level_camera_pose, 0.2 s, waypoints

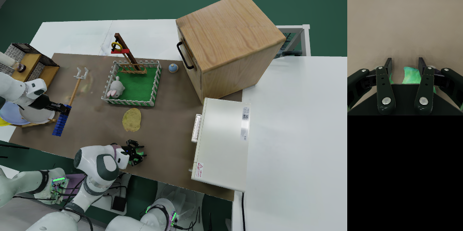R -325 794 79, 39 91 15, 34 2 -94, 50. L -694 585 272, 0 100 0, 99 0 -16, 21. Camera 810, -17 93 34, 98 18 0
R419699270539591515534502406050 L326646318500600500599500484021

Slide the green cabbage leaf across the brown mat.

R415699267540591513531500405050 L326646318500600500599500484000
